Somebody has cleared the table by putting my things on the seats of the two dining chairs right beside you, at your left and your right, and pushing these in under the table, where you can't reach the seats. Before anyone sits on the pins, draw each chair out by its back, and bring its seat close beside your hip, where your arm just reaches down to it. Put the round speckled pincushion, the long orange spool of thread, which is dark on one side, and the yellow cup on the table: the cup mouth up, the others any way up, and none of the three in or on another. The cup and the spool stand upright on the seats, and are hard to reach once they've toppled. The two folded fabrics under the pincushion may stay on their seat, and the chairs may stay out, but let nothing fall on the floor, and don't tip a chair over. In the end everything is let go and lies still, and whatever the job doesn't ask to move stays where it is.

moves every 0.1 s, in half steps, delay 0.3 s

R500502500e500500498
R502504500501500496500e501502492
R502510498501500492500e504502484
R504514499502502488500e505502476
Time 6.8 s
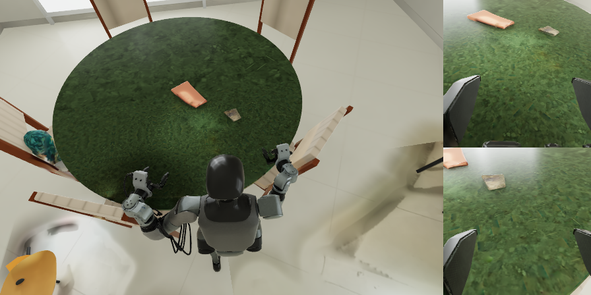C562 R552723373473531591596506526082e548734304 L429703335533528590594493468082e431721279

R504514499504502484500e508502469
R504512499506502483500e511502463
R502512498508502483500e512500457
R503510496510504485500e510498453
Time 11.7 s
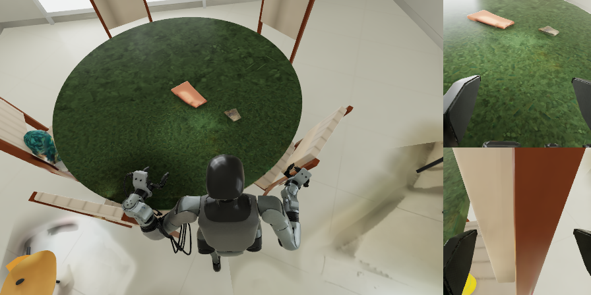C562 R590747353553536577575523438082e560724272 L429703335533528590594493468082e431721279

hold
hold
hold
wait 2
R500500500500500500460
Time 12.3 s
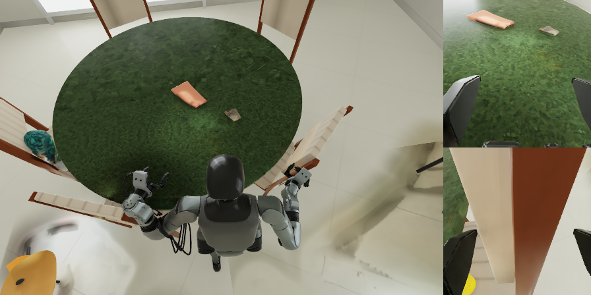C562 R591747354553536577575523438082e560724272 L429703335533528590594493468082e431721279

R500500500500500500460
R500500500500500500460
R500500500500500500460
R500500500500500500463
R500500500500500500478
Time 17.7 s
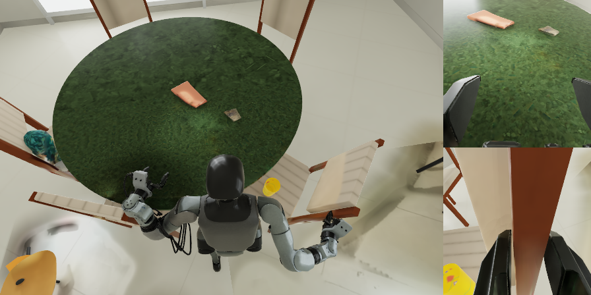C562 R617747301547532582579527445023e556708254 L429703335533528590594493468082e431721279

R521500452492518499490
R521500452492518499490
R521500452492518497490
R521500452492518499490
R521500452492518499490
R521500452492518499490
R521500452492518497490
R500500500500500500490
hold
R501500494
R506504485498506502490
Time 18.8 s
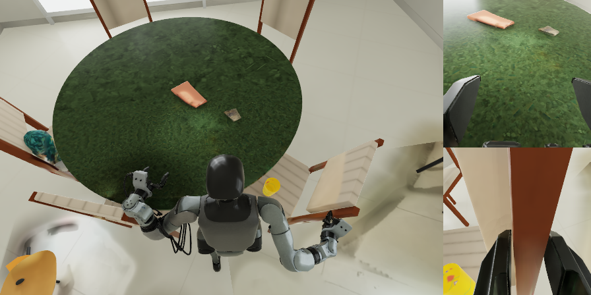C562 R617747301547532582579527445023e556708254 L429703335533528590594493468082e431721279

R514506474496512501490
R514506474496512501490
R514506472494512501540
R514506472494512501540
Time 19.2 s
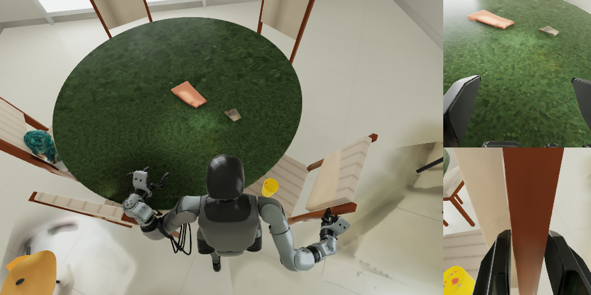C562 R615746304543529585581528449024e556708254 L429703335533528590594493468082e431721279

R509504475496508501540
R502496486500502500531
R484488468498502502517
R467480447496504501507
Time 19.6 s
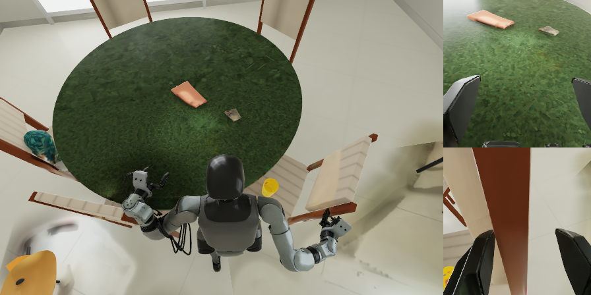C562 R617748301548532582578527444064e555707253 L429703335533528590594493468082e431721279

R471482462
R474492486497500504500
R473500494495502505500
R458522494490506513500
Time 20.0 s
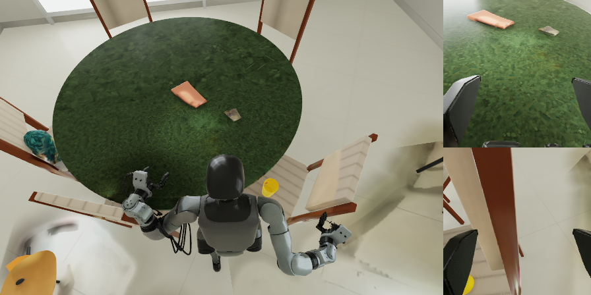C562 R614746294550535579576527441081e552705251 L429703335533528590594493468082e431721279

R449540505489506519500
R445554521487506522500
R444562529483506524500
R441566532483504524500
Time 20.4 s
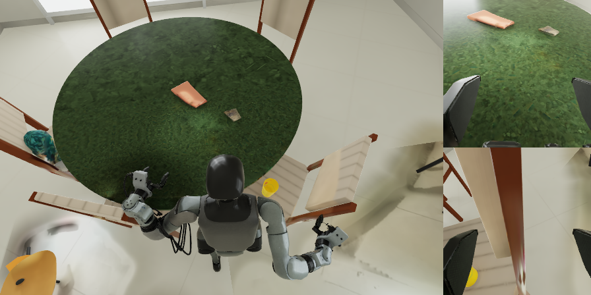C562 R608748292551540576572530437081e547703248 L429703335533528590594493468082e431721279

R457548522486502516500
R458548527486502516500
R457552537486504516500
R448560545483504520500
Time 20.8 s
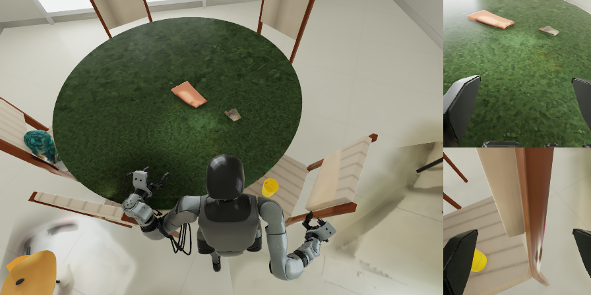C562 R600758296548553570564533431081e545703248 L429703335533528590594493468082e431721279

R459544533488502513500
R461544535486500512500
R462546545486500512500
R454554556484500514500
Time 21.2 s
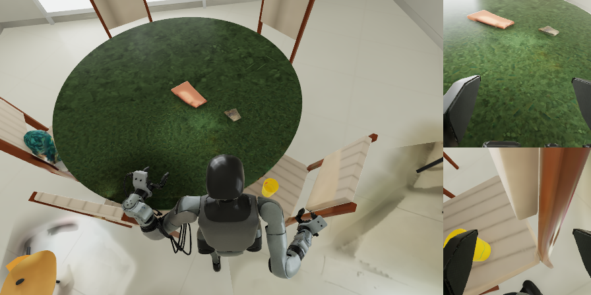C562 R594766302545562564558533426081e546707250 L429703335533528590594493468082e431721279

R464538540487498510500
R464538540485498508500
R463540550483498508500
R455548563483498510500
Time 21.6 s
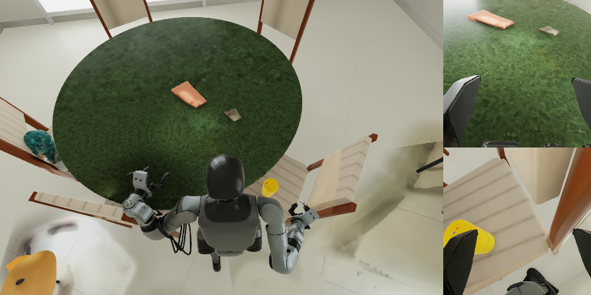C562 R589773309543569558554532422081e547712253 L429703335533528590594493468082e431721279

R466534542487498508500
R466536540485498508500
R463540548483498508500
R455546563481498510500
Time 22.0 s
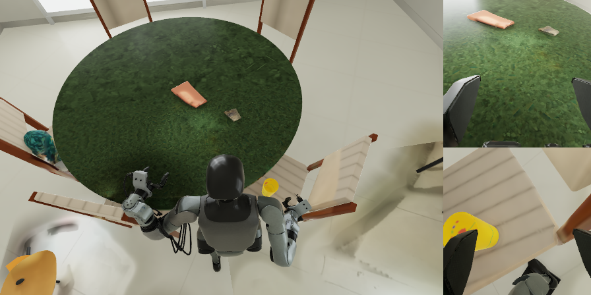C562 R584779318540576552552528419081e550719259 L429703335533528590594493468082e431721279

R464534540483498508500
R464538540483500508500
R464542546483500510500
R460544555483500510500
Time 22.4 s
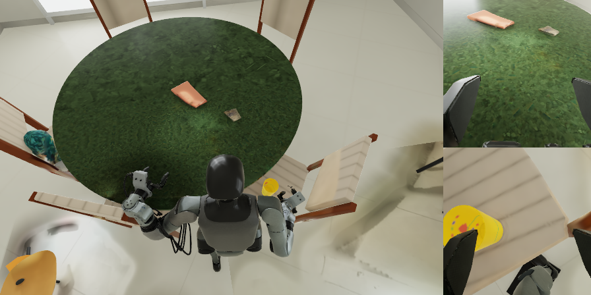C562 R580785326537582544551522417081e551725267 L429703335533528590594493468082e431721279

R466538540483498508500
R472536529485498506500
R476532525489498505500
R479528523493498505500
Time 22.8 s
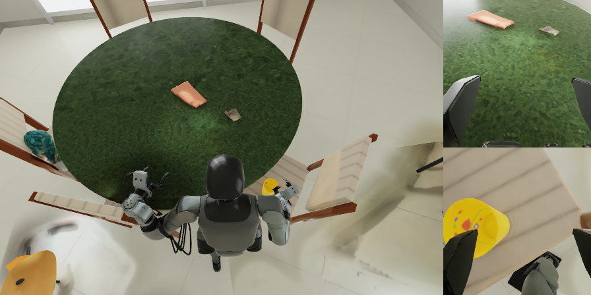C562 R576792334534587535548516414081e552730277 L429703335533528590594493468082e431721279

R483522522496498503500
R487516522498498502500
R487512522498498500500
R489510525
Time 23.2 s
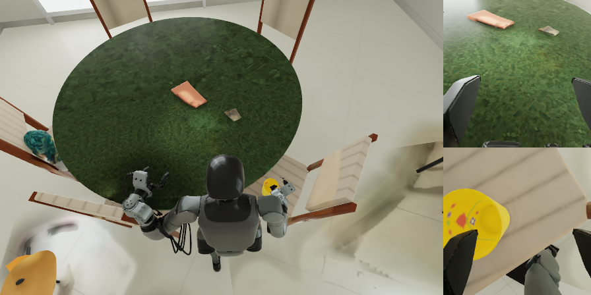C562 R573798336531591527545511411081e551733284 L429703335533528590594493468082e431721279

R489508525498496500500
R489508525
R489504523
R491500519500494498500
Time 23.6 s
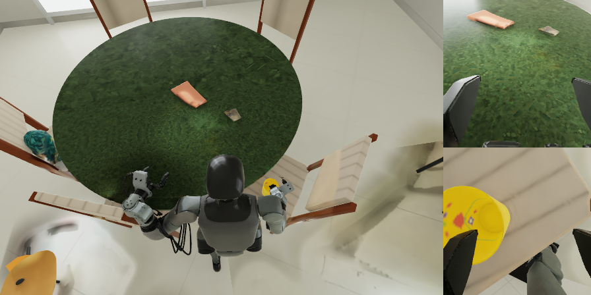C562 R572801338530592524543509410081e551733288 L429703335533528590594493468082e431721279

R493496519502494498500
R493494521504494499500
R493492519504494497500
R493492521504494497500
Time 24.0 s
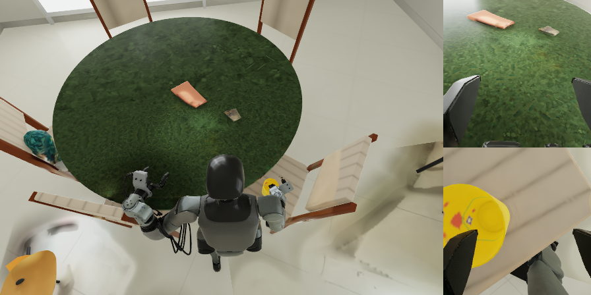C562 R571803338529593522542508410081e551734290 L429703335533528590594493468082e431721279

R494494517503494496500
R494496511
R497498504
hold
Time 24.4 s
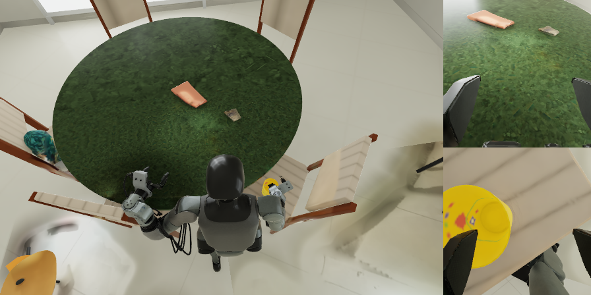C562 R571802339530593523543508410081e550734290 L429703335533528590594493468082e431721279

hold
hold
hold
R493500509500502502460
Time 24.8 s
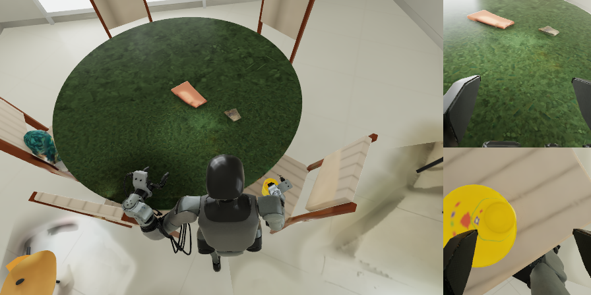C562 R571802340530592524545509411081e550734291 L429703335533528590594493468082e431721279

R486500516501504504460
R486516516499506506469
R493530509499510506489
R500542500497512504500
R505542495497510504500
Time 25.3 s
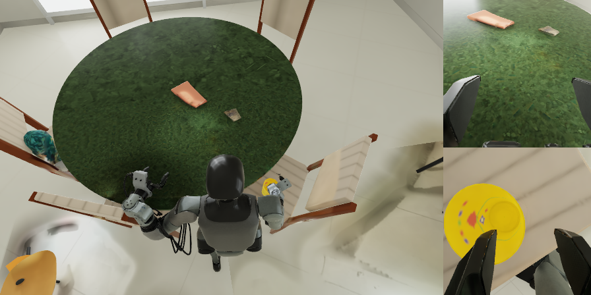C562 R569802343529592524544510411044e550734293 L429703335533528590594493468082e431721279

R505536493498508502500
R505530493498506502500
R505524495498506500500
R503520496
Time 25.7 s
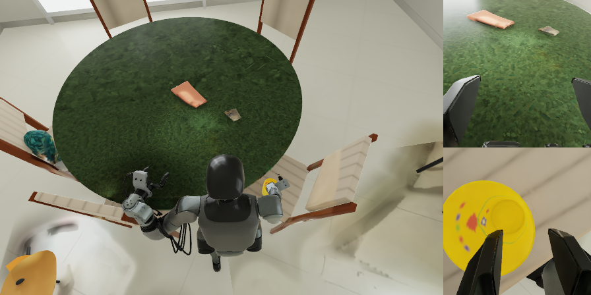C562 R568808344528593522539510409037e548734298 L429703335533528590594493468082e431721279

R504518497498504502500
R503520496498504502500
R505518495
R505512493
